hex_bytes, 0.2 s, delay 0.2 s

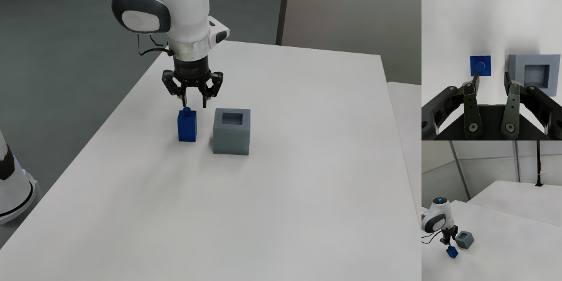R -41 496 801, 3 96 28, 100 0 -9, 46. Camera 617, 0 61 79, 100 0 0

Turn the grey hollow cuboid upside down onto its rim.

7D28597F780E8BE7F87AC
